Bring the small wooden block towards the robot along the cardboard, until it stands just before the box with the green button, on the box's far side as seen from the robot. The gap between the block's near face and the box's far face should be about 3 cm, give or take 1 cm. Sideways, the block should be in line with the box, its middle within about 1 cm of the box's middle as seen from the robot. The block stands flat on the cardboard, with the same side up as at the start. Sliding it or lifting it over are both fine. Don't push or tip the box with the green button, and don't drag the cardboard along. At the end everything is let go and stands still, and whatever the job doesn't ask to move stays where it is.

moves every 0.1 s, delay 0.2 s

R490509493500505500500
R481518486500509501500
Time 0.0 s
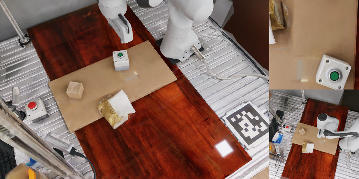C561 R485667398504600501450501587078e582579453

R474526481500512500500
R469535477501514498500
R465540474501516497500
R463540473501516496500
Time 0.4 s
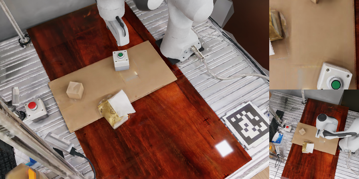C561 R480670395500600499458501591078e577577450

R462540473501516496500
R461539472501517497500
R462537473500516497500
R463538473500516497500
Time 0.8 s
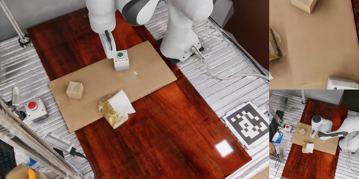C561 R471679388500600500472500596078e563573441

R463538473500516497500
R464537474500516498500
R463538473500516498500
R463539474500516498500
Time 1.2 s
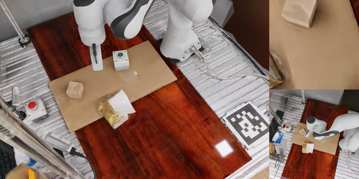C561 R462688382500600500487500599078e548573432

R464537476500515499500
R471531482501511499500
R475528484501509499500
R478524487501508499500
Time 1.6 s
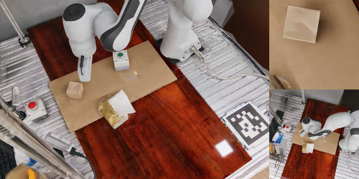C561 R453696375500600499502501600078e536575426

R480521488501507500500
R482519489501506500500
R484518490502505500500
R486517491502505500500
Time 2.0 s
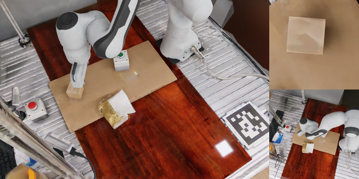C561 R449700372501600498509502600078e529578422

R487517492502504500500
R488516492502504501500
R488516492502503501500
R489516493501503501500
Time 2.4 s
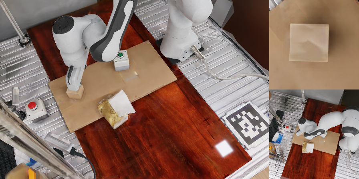C561 R447702371501600499513501599078e526579421

R491514494
R493512496
R494511497
R495510497
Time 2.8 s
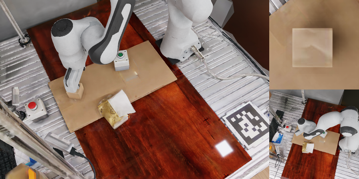C561 R445704369500600498516502599078e523581419

R496509498
R497507498
R498504499
hold
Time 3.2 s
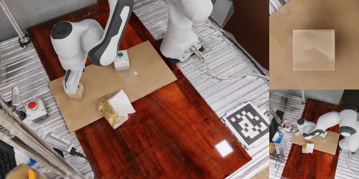C561 R444706369500600499516501599078e522582418

R499498501
R500497502
R501497501
R502498501
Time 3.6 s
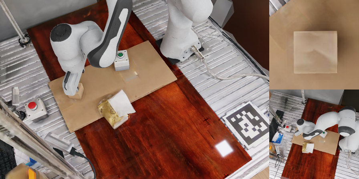C561 R443707368500600499516501599078e521582418

R502498501
R502498501
R502498501
R502498501
R502498501
R493510503
R485523504501499500500
R480530504
R477543502
R476549500
R477550499
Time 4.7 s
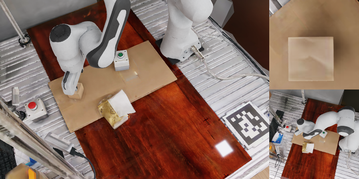C561 R441711370499600500517500599078e517585416

R481539498
R484534498
R487528498
R489524498
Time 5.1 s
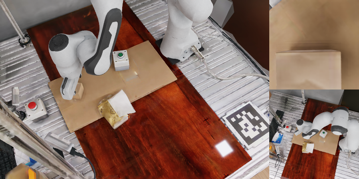C561 R437721371500600501517499598078e510590413

R491522498
R491520499
R492519499
R492518499
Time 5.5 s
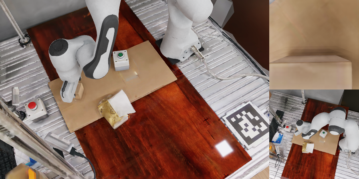C561 R436727371500600501517499599078e506594411

R492518499
R492518499
R492516499
R493513499
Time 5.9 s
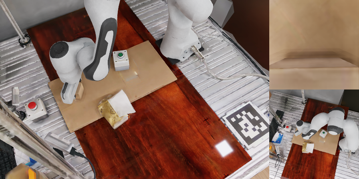C561 R435730371500600501517499599078e505595410

R493511499
R493509499
R493508499
R494508499
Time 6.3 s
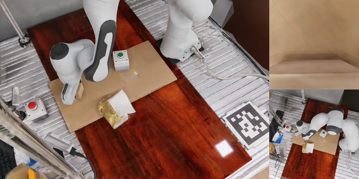C561 R435731371500600501517499599078e504596410

R495507499
R496506500
R498503500
hold
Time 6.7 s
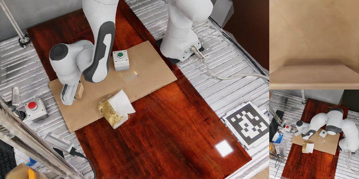C561 R434733370500600501516499599078e503598409

R501498499
R502497498
R502498498
R502498499
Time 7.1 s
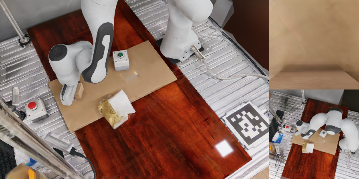C561 R433734371500600501515499599078e502599409

R501498500
R501498501
R501498501
R501498501
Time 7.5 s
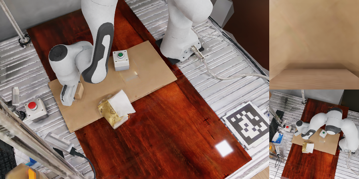C561 R433734370500600500515500599078e502599409

R501498500
R502498500
R502498500499500500460
R501498500499500500460
R501498501500500500460
R501498501500500500460
R501498501500500500460
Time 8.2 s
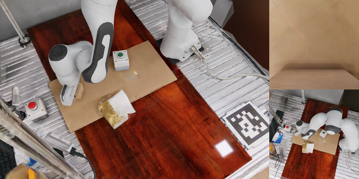C561 R433734370500600500515500599058e502599410

R501498501500500500460
R505478504
R508458508
R509460508
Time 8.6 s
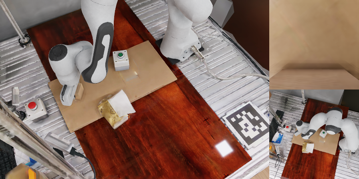C561 R433733370500600500515500599058e503597410

R509468508
R508482506
R507495504
R505502502
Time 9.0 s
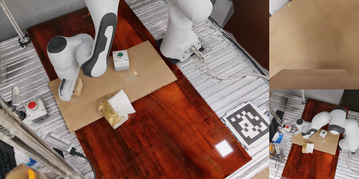C561 R434723372498600500515501599058e507592413

R504503501
R502502500
hold
hold
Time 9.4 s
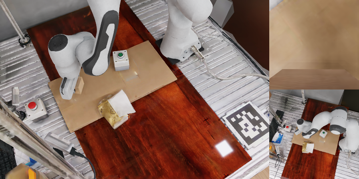C561 R436723372500600500515500599058e508591413

hold
R499500499
R498500498
R498500498
R498500499
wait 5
R510500510500493500490
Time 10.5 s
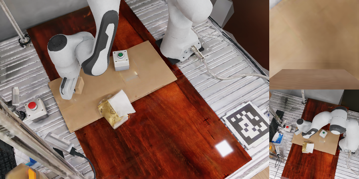C561 R435723372500600500515500599058e508591413

R520498521500487500490
R523497524500487500490
R530494531499485500490
R535490535499483502490
R532488531499485502490
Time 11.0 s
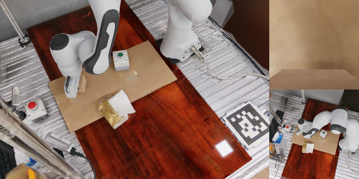C561 R438725376502600501504499600058e509590415

R535489533499484503490
R537490534499482503490
R532491529499484503490
R535494532500483503490
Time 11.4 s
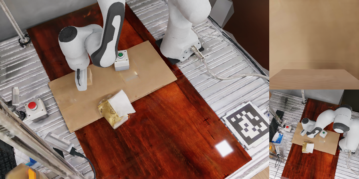C561 R447724385503600500486500599058e513586419

R535496533500481503490
R531497529500483504490
R529502527500484504490
R525506523500485504490
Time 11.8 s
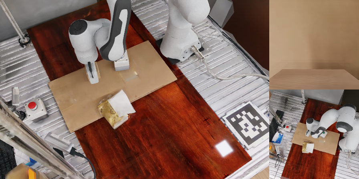C561 R455725394504600500469501595058e516583423

R523508520500486503490
R520508517500487503490
R515505512500490503490
R510506507500493503490
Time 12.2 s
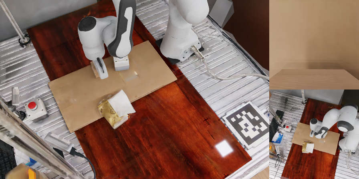C561 R461728399503600500457501590058e517583425

R506507504500496503490
R504509503500497503490
R504512503500498502490
R504513503
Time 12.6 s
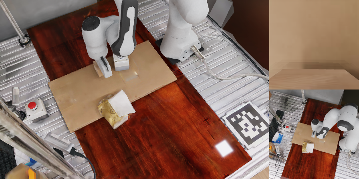C561 R462729400502600500453501588058e516583425

R504515503
R503515502
R502512502
R502509501
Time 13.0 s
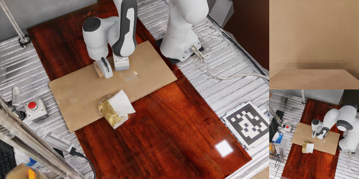C561 R463731401502600500453501588058e515584425

R501507500
R500505500
R500505500
R500505500
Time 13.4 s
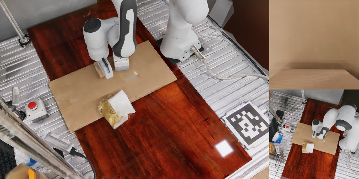C561 R463732401503600500453501588058e513585425

R501505499
R502504499
R503502499
hold
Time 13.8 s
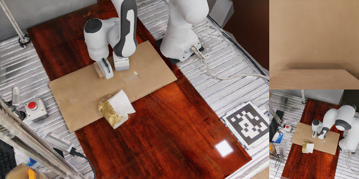C561 R463733401501600500452500588058e513585424

hold
hold
R501498501
hold
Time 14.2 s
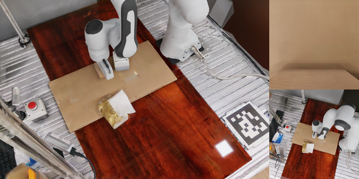C561 R463734401501600500452500588058e512586424

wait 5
R500498501500500500520
R500498501500500500520
R500498501500500500520
hold
hold
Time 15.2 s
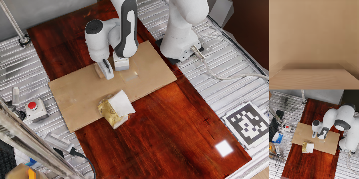C561 R463734401501600500452500588080e512586424

hold
hold
hold
R501484501
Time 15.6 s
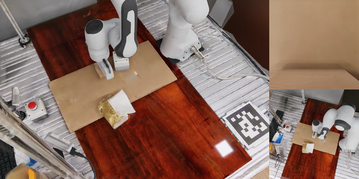C561 R463733401500600500452500588077e513585424

R501468500
R506447503
R511430505
R523422511
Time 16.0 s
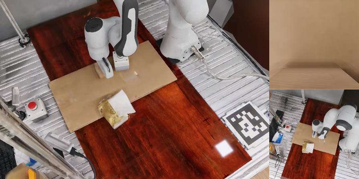C561 R463730401500600500452500588077e517583426

R534421516
R531444513
R523468507
R514488501
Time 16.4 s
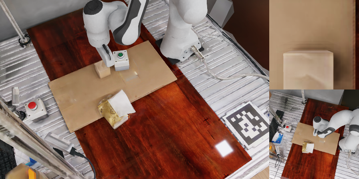C561 R467709405500600501453499588077e539574431

R508501496498499498500
R504506494497499497500
R501505493497499497500
R500504493498499498500
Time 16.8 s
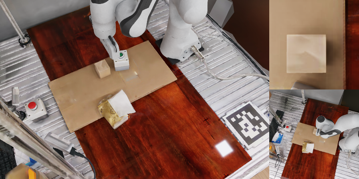C561 R471703407498600502453497588077e553572433

R499504494
R498504495
R498503497
R497502498
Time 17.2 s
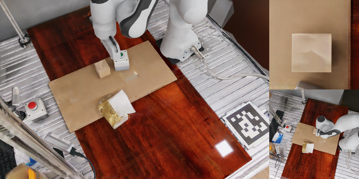C561 R472703406499600500452499588077e553572433

R496501498
R497500499
hold
hold
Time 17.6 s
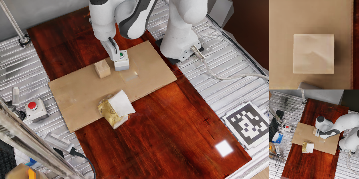C561 R471704405500600500452500588077e551572432

hold
hold
hold
hold
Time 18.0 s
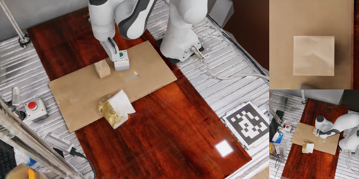C561 R471704405500600500452500588077e550572432

hold
hold
hold
hold
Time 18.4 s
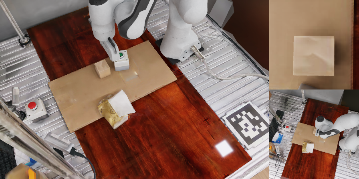C561 R471704405500600500452500588077e550572432

hold
hold
hold
hold
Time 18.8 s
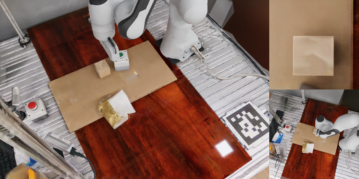C561 R471704405500600500452500588077e550572432

hold
hold
hold
hold
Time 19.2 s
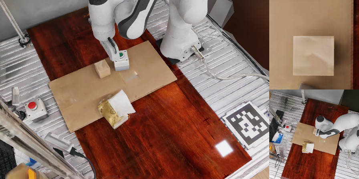C561 R471704405500600500452500588077e550572432

done
